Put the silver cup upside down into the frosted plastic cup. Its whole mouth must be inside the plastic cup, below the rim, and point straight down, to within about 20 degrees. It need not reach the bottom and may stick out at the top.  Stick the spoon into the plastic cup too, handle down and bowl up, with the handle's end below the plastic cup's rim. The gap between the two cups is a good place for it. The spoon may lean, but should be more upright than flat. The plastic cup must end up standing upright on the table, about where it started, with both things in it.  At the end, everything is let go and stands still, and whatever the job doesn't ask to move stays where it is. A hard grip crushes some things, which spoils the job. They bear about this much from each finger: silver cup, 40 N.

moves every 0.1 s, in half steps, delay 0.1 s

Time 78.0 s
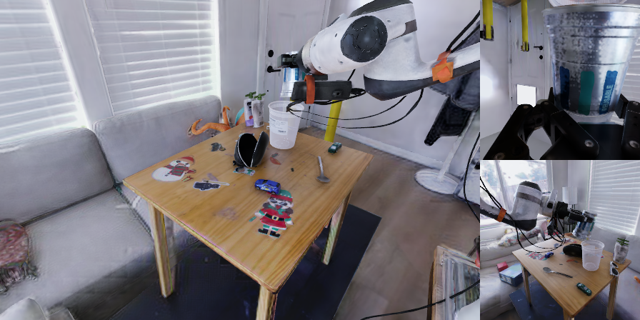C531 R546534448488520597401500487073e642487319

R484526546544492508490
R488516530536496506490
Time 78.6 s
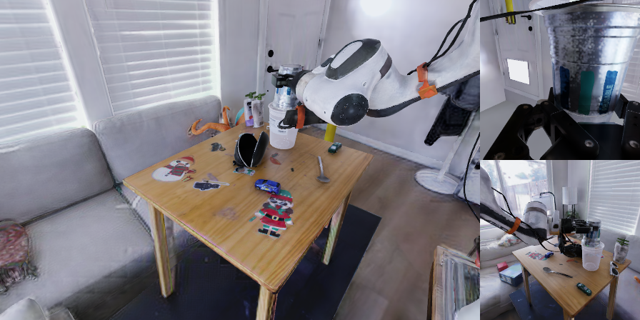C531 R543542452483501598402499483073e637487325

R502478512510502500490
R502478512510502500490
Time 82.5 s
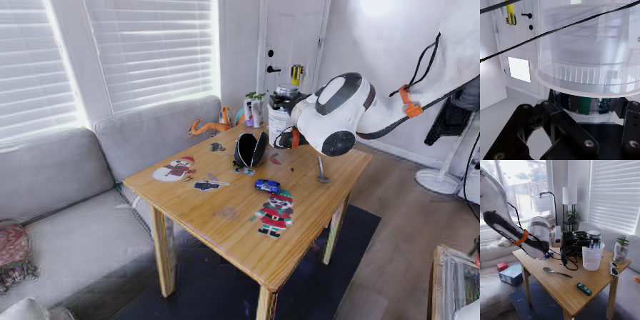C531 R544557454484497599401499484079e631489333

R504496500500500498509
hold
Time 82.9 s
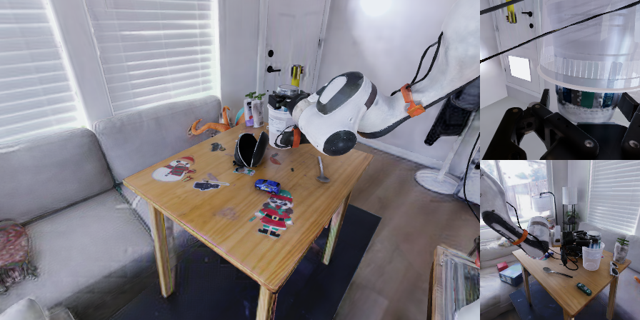C531 R544556454484497599401499484088e632489333

R498504500
R498504500
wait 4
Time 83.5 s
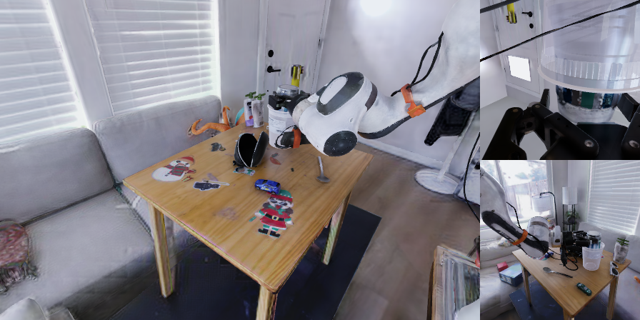C531 R544556454484497599401500484088e632489333

hold
hold
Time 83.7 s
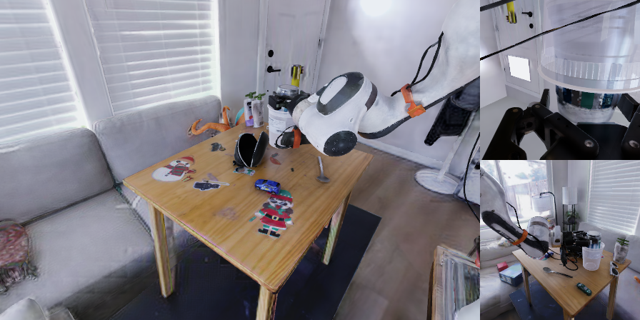C531 R544556453483497599401500483088e632489333

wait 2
R502498484
R504494464
R508494428488504502500
R516494396478510502500
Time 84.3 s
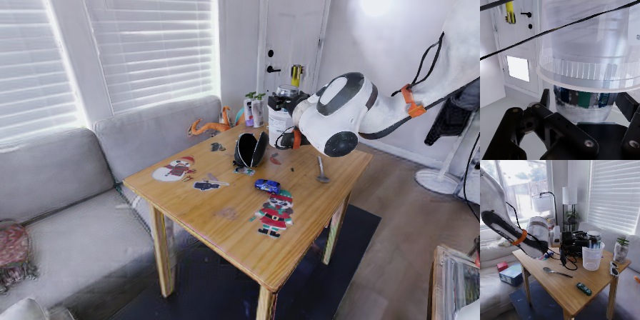C531 R544557449484500599401499484088e633489330

R521498372464516502500
R527502358456518502500
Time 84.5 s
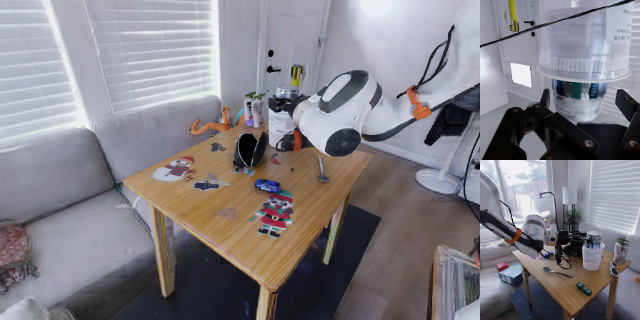C531 R544558440488511599401497488088e636487324

R539514362452520500460
R549528370450520500460
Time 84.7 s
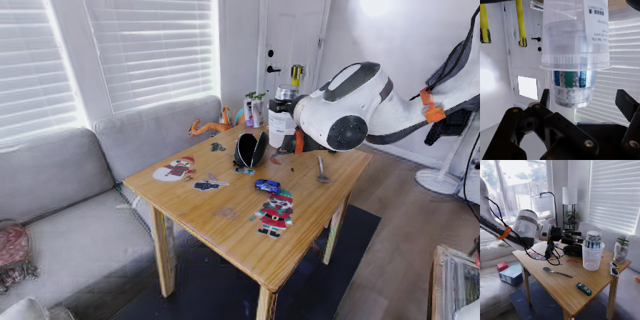C531 R545558430492524597400496493080e640487318

R566546386448522500460
R574560398446522500465
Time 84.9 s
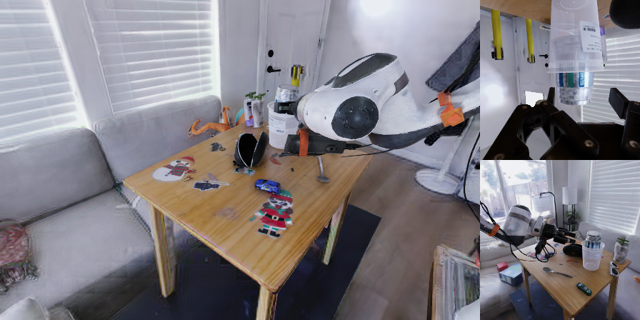C531 R548560423496534594400495497065e643487314

R586576412444522500475
R592584422444522500484
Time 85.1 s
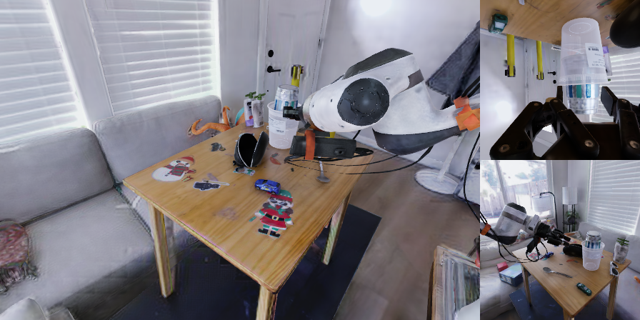C531 R552565416501547588400495504046e647487310

R588590436446522500494
R582592446448520498500
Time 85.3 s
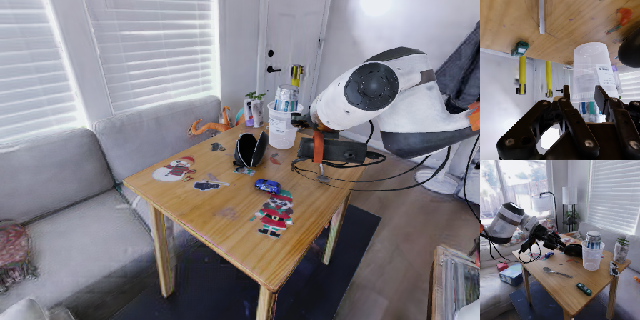C531 R560573411507561579401496512040e651487308

R562586458454516498500
R548580470460514500500
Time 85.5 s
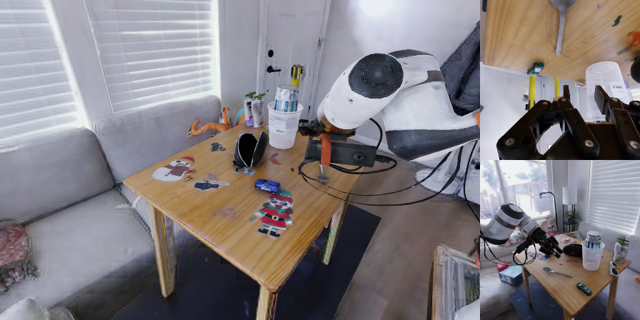C531 R564579408509570571401497516040e652487308

R530564478470512500500
R518552484476510500500
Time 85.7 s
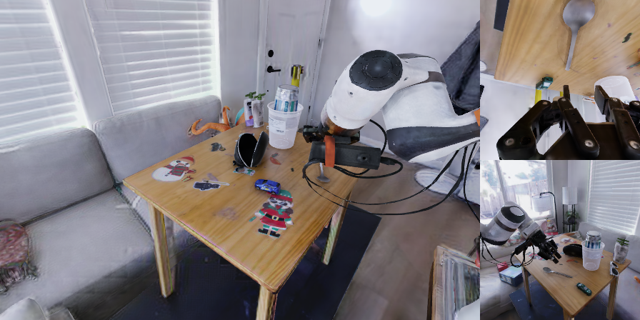C531 R566582407511574567402498518040e652487308

R508538488484506498500
R502528490488504498500
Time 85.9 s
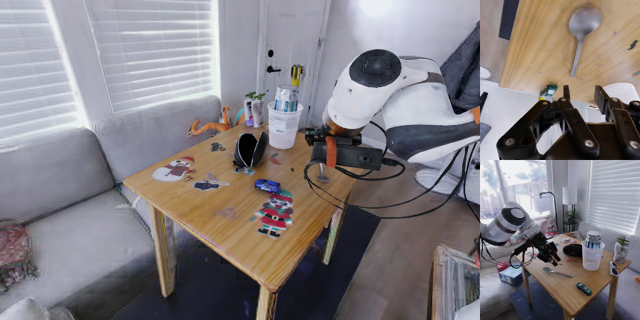C531 R567584407511576564402498519040e652487309

R502522492492504498500
R500518494492504498500
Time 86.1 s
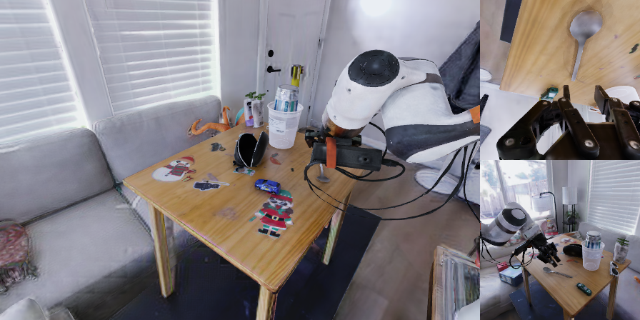C531 R567584407511576564402499519040e652487309

R500516494494504498500
R500516494494504498500
